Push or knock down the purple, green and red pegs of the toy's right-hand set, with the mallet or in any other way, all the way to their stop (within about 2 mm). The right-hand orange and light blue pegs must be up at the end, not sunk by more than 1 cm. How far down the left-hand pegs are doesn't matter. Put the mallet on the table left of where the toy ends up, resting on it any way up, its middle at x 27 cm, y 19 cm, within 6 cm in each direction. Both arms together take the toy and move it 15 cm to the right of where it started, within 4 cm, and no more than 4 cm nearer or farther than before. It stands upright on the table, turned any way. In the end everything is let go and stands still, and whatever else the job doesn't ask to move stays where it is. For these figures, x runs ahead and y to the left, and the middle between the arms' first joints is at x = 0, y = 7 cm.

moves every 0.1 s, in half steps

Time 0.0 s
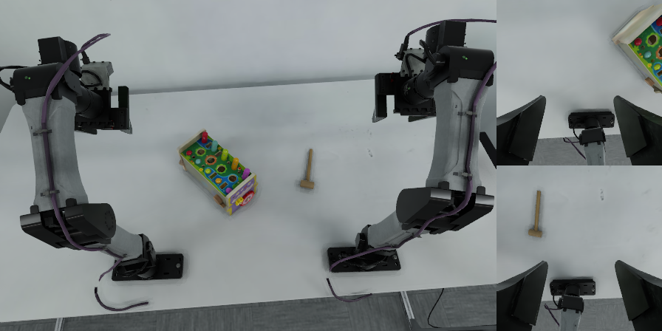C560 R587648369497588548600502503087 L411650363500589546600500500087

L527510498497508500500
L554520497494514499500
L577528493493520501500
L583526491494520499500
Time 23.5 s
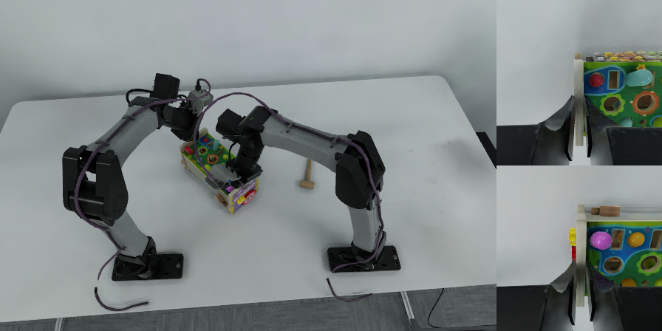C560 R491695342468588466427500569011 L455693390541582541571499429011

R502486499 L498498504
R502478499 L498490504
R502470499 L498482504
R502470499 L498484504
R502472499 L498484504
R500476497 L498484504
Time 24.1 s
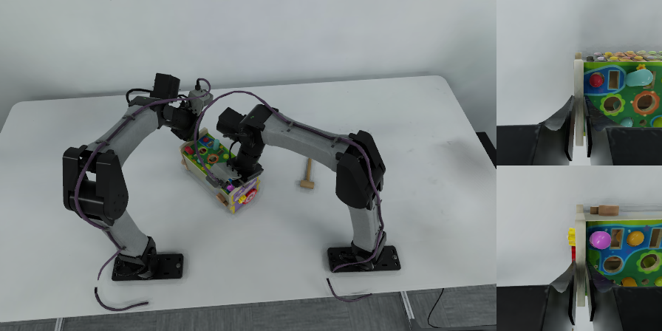C560 R491694343468588466428500569011 L455693390541582541571499430011

R497476497 L498484504
R497476497 L498484504
R497476497 L497484503
R497482500 L494486502
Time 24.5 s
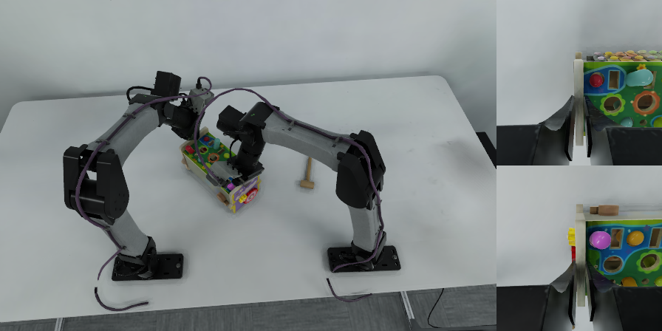C560 R492692342468588466428501570011 L456692390541582540571498430011

R496490501 L493492504
R494496502 L495496504
R494498502 L495498504
R494498502 L497498503
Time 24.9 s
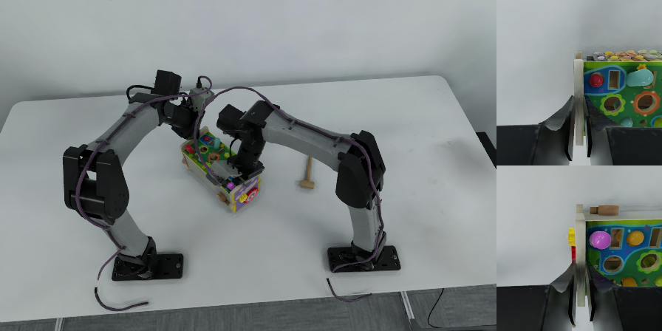C560 R492691342469588465428502570011 L456691389541582539571498430011

R494498502 L497498503
R494498502 L497498503
R494500502 L497498503
R494500502 L497498503
R494500502 L497498503
R494500502 L497498503
R494500502 L497498503
R494500502 L497498503
R494500502 L497498503
R494500502
R506476498501504502490 L519474505501508502490
R518452493501510502490 L540452508500514500490
R534452488501520502490 L570454512500522500490
R555464475497528497490 L597474510497528497490
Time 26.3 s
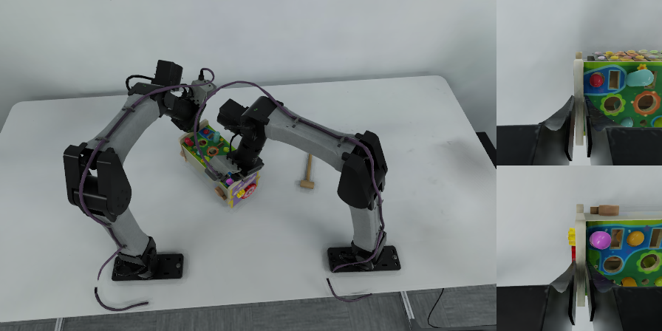C560 R492687344465588469431498573011 L458685393539583540568503427011

R561478467496528495490 L602496501495528494490
R560488466495528497490 L604508500495528494490
R554494471496528498490 L602510504495528494490
R555496475497530500490 L604508507496530495490
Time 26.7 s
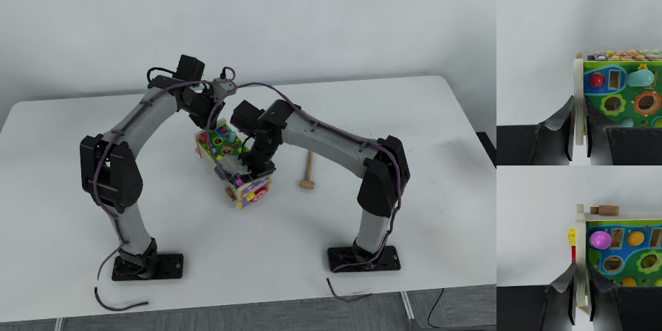C560 R499686341462588472441500581011 L472685393544583533558502418011

R556498477499532498490 L610508507498532494490
R555500475499532498490 L610510505498532494490
R551500476499530498490 L603512503498530494490
R549504478499530498490 L603516503496530495490
